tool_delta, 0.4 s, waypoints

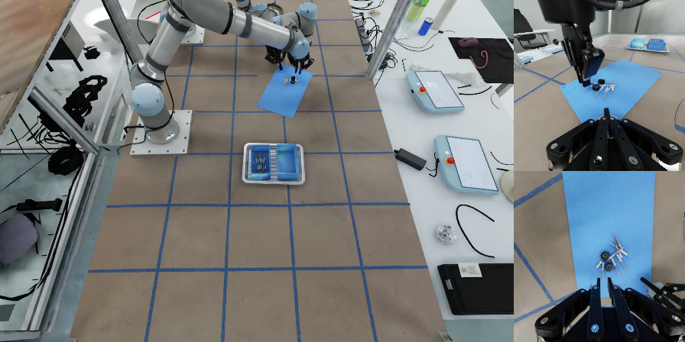R 212 953 1103, 0 100 0, -89 0 45, 18. L 127 977 1155, 36 56 -75, -90 0 -43, 0. Camera 993, 0 88 48, 100 0 0

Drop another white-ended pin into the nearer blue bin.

R500500510500500500494 L500500500500499499500
